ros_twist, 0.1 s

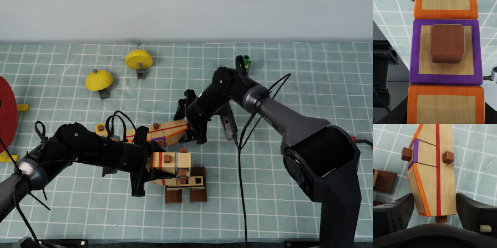R 325 13 60, -12 49 -86, 98 22 -1, 60. L 190 40 167, -1 -77 -64, 100 0 0, 31. Camera -7 -3 852, 40 0 -92, 1 -100 0

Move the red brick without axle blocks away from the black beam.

right_twist: {linear: {x: 0.000, y: 0.000, z: 0.000}, angular: {x: 0.00, y: 0.00, z: 0.00}}
right_gripper: {position: 0.020}
left_twist: {linear: {x: 0.000, y: 0.000, z: 0.000}, angular: {x: 0.00, y: 0.00, z: 0.00}}
left_gripper: {position: 0.000}
